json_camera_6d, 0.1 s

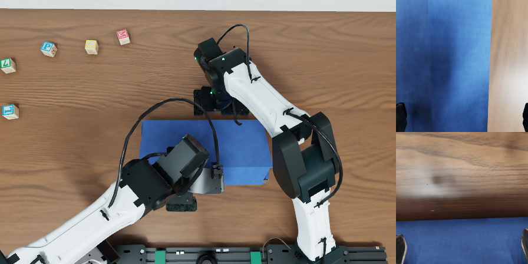R 57 -56 898, -3 31 95, 100 -1 4, 93. L -20 107 779, 28 8 96, 1 100 -8, 94. Camera 903, 2 -32 -95
{"right": {"position": [0.057, -0.056, 0.898], "rotation": [-0.023, -0.951, 0.307, 0.999, -0.013, 0.036], "gripper": 0.093}, "left": {"position": [-0.020, 0.107, 0.779], "rotation": [0.961, -0.034, -0.275, 0.012, 0.996, -0.083], "gripper": 0.094}}

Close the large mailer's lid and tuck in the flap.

{"right": {"position": [0.059, -0.051, 0.902], "rotation": [-0.021, -0.949, 0.314, 1.000, -0.015, 0.021], "gripper": 0.094}, "left": {"position": [-0.019, 0.107, 0.779], "rotation": [0.961, -0.035, -0.274, 0.013, 0.997, -0.082], "gripper": 0.094}}
